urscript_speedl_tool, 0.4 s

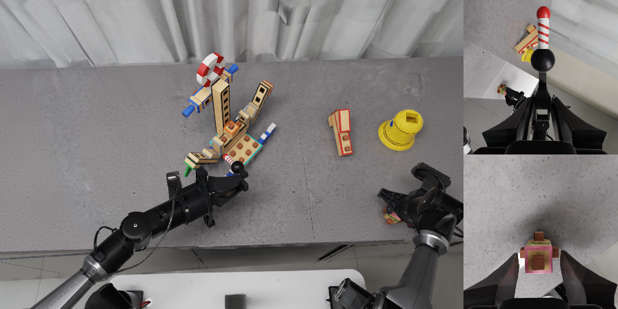R 420 837 221, 14 97 20, 81 0 -59, 48. L -1 677 244, 83 22 51, -5 -88 47, 20. Camera 888, -2 91 42, 100 2 0

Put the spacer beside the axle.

speedl(in_tool([-0.013, -0.002, -0.089, 0.00, 0.15, -0.01]), a=5) # right
rq_move(71) # right
speedl(in_tool([0.000, 0.000, 0.000, 0.00, 0.00, 0.00]), a=5) # left
rq_move(255) # left
